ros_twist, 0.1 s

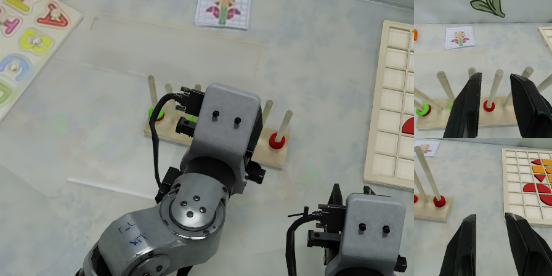R 318 -129 88, 90 12 -42, 13 -99 0, 25. L 380 5 109, 90 -9 -42, -10 -99 -1, 27. Camera 117 -24 711, 34 9 -94, 24 -97 0

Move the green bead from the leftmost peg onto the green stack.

right_twist: {linear: {x: 0.000, y: 0.000, z: 0.000}, angular: {x: 0.00, y: 0.00, z: 0.00}}
right_gripper: {position: 0.024}
left_twist: {linear: {x: -0.048, y: 0.084, z: -0.043}, angular: {x: 0.01, y: -0.02, z: -0.28}}
left_gripper: {position: 0.026}
